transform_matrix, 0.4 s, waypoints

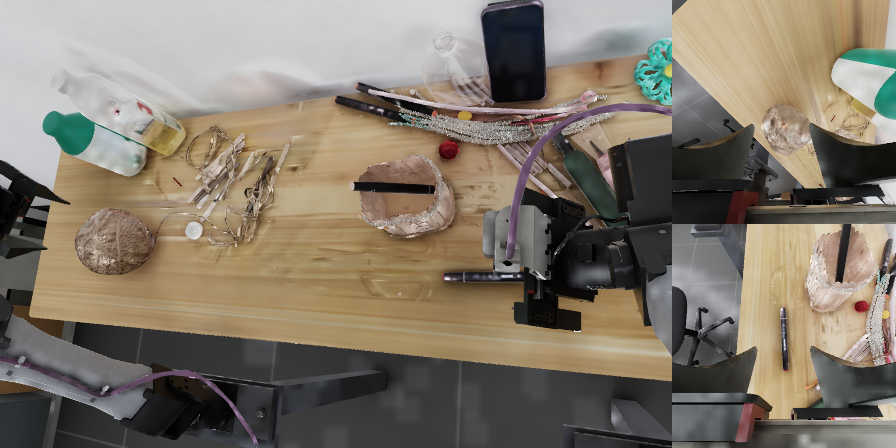R 217 -151 81, 0 86 -51, 100 -1 -2, 86. L 278 632 138, 11 21 -97, 90 -43 1, 87. Camera 136 -211 703, 20 43 -88, 8 -90 -42
right matrix: 0.023 1.000 -0.003 0.217 0.508 -0.009 0.861 -0.151 0.861 -0.021 -0.508 0.081; gripper: 0.086
left matrix: 0.419 0.901 0.112 0.278 0.876 -0.434 0.212 0.632 0.239 0.009 -0.971 0.138; gripper: 0.087

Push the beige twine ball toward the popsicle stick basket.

right gripper: 0.087
left matrix: 0.307 0.951 0.042 0.276 0.942 -0.310 0.129 0.643 0.136 0.000 -0.991 0.094
